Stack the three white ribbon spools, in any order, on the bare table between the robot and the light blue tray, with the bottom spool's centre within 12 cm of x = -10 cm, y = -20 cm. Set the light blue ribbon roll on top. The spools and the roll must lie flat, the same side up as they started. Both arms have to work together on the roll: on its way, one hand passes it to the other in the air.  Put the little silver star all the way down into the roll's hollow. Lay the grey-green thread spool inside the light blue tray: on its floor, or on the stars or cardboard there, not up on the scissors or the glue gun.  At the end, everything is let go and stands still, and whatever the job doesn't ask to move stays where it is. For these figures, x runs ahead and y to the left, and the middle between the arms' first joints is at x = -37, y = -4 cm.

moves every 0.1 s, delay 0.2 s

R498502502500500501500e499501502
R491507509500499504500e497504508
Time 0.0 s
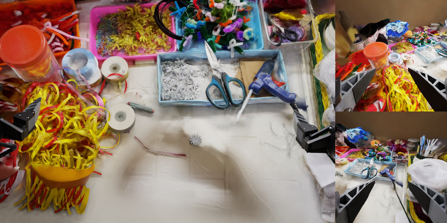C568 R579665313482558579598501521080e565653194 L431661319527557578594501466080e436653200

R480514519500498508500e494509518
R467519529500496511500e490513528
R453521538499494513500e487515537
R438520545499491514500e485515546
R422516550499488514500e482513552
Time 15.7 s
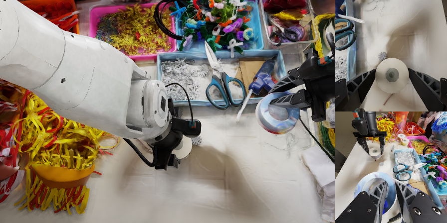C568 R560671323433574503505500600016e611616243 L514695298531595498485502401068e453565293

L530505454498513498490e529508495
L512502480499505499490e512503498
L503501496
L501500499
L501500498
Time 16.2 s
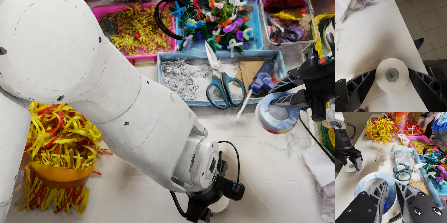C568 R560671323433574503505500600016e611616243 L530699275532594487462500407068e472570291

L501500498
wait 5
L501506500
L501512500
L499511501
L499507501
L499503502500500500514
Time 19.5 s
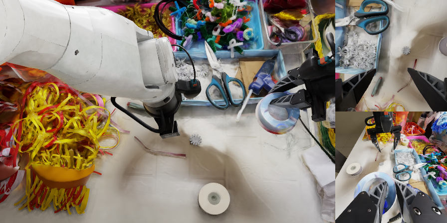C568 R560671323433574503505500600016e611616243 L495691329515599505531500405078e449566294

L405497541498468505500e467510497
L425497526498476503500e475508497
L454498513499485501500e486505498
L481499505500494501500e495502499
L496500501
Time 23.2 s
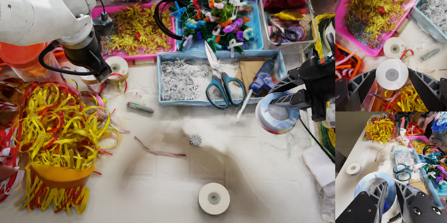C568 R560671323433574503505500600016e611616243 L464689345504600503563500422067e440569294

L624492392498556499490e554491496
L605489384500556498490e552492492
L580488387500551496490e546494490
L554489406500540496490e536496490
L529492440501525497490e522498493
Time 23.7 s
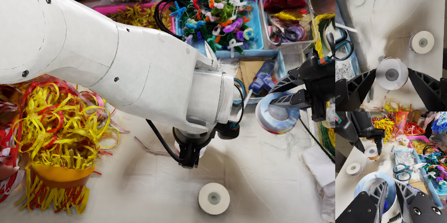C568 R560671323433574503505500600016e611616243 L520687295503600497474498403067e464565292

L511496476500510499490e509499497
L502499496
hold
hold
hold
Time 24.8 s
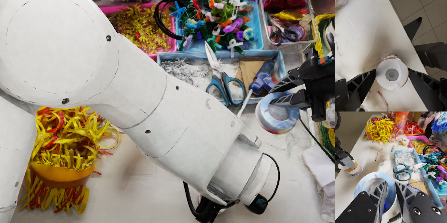C568 R560671323433574503505500600016e611616243 L530692275506600496446500416067e475569290

L501504499500500499514
L501501499500500499512
L500500499500500500508
hold
hold
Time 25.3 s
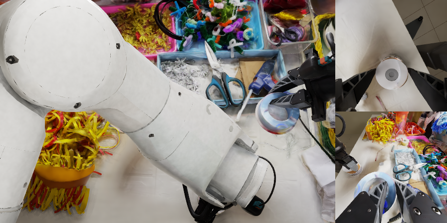C568 R560671323433574503505500600016e611616243 L530695274506600496446500416078e476571290

hold
L500487499
L500474499
L501467502
L501467502
L501481501
L501494501
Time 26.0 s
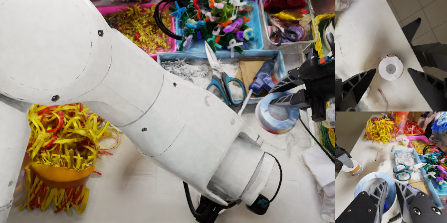C568 R560671323433574503505500600016e611616243 L530686274506600496446500416078e473566289

hold
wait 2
L498500502500498500500e498499500
L496502507498494500500e496499501
L492505515497488500500e493500502
L489507524497481499500e490500503
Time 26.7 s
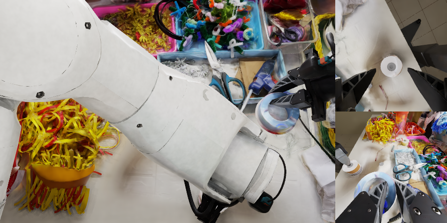C568 R560671323433574503505500600016e611616243 L530683274506600496448499415078e472563289

L486509530496476499500e488500504
L482510538496472498500e486501504
L479511547497468497500e483501504
L473511554499465497500e482502504
L468510561501463497500e481502504
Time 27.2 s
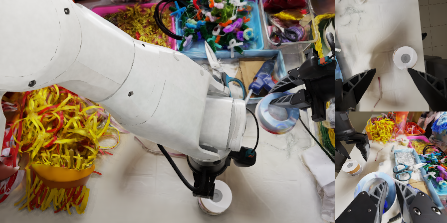C568 R560671323433574503505500600016e611616243 L524687288511599491487493401078e466563291

L461509566502461497500e481502503
L454508569504460497500e481502503
L447506570506461497500e480502502
L442504566507463498500e481502502
L438502561507465499500e482502501
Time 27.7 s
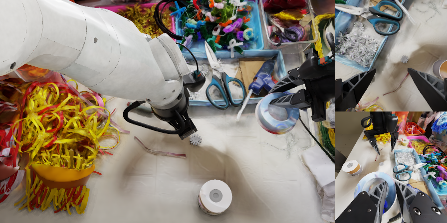C568 R560671323433574503505500600016e611616243 L505691325521597508559493420078e456564293

L438500554507468499500e484502501
L440498545507473500500e486502500
L448497535506478501500e488501500
L460497525505483501500e491501500
L476498514503491500500e495501500
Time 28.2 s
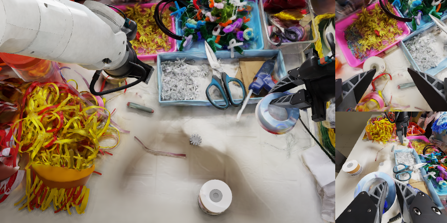C568 R560671323433574503505500600016e611616243 L479691350514595527591498459078e449565293

L490500505501497500500e498500500
L497500502
hold
hold
hold
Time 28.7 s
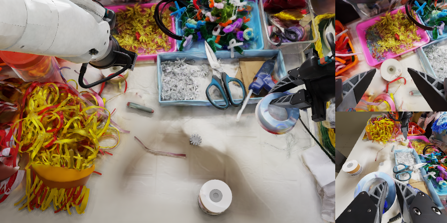C568 R560671323433574503505500600016e611616243 L471690355510594532595500470078e447566294

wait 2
L500512501
L500524502
L500528499
L501525499
L501518499e495517503
L501513499e494513502
L502506499500500499476
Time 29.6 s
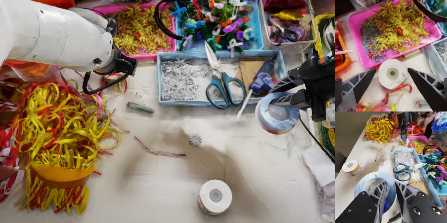C568 R560671323433574503505500600016e611616243 L470701356510594533595501470078e447573296

L502502499500500500476
L501500500500500500486
L502500499500500500487
L502500499500500500487
L502488499
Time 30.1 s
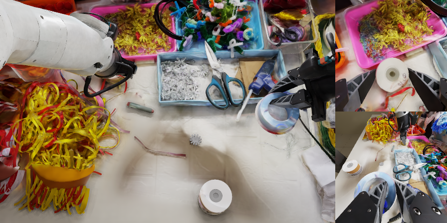C568 R560671323433574503505500600016e611616243 L470703356510594533596500471067e446575296

L502476499
L500462503
L500456502
L500460503
L500467502e488479490
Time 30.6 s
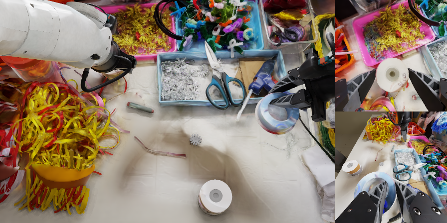C568 R560671323433574503505500600016e611616243 L470693355510594532596500470067e445568294

L500483501e490490494
L501494501
hold
hold
hold
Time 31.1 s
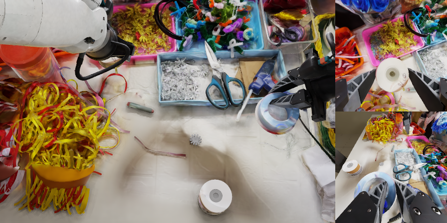C568 R560671323433574503505500600016e611616243 L470682356510594533596500471067e443560291

hold
L512501493500504500490e504499500
L545504473499515501490e515497501
L586507444499528503490e530495501
L611508413499539502490e542494499
L615507384498546500490e548494496
L598504368498547500490e549495493
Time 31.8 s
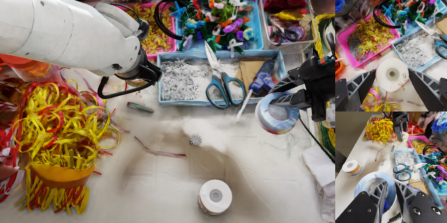C568 R560671323433574503505500600016e611616243 L499685334518594528579503438067e452559290

L575500368498543498490e544497491
L548498387498535497490e535499491
L523498426499522498490e522499494
L508499469499509499490e509500497
L502499494
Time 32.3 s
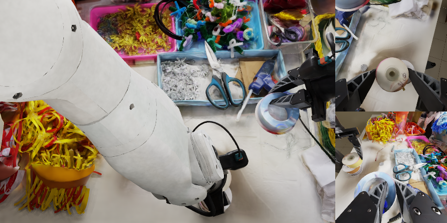C568 R560671323433574503505500600016e611616243 L530685276533594508523500403067e470557287

hold
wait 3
L500506501
L500512501
L499512499
L500508499e490517510
